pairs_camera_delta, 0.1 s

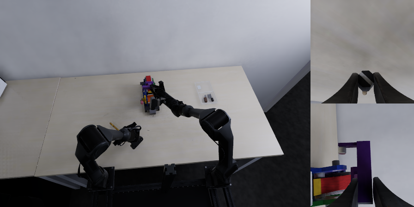R -18 -91 1023, -62 -55 56, 5 -74 -67, 16. L -196 173 1029, -43 11 90, -66 65 -39, 19. Camera 1005, -1 -54 -84

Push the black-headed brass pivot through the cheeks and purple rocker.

R: grip=-16 | L: position x=+11 y=-25 z=-27 rotation rx=+2.3 ry=+0.6 rz=-17.6 grip=-19
